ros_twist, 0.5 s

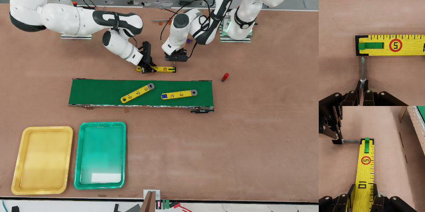R 284 -8 16, 1 64 -77, 100 -1 0, 34. L 214 116 19, -9 0 -100, -2 -100 0, 9. Camera 865 19 1036, -32 1 -95, -1 100 1

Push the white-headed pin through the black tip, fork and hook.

right_twist: {linear: {x: 0.000, y: 0.000, z: 0.000}, angular: {x: 0.00, y: 0.00, z: 0.00}}
right_gripper: {position: 0.000}
left_twist: {linear: {x: 0.008, y: 0.004, z: -0.002}, angular: {x: 0.00, y: 0.00, z: 0.00}}
left_gripper: {position: 0.000}
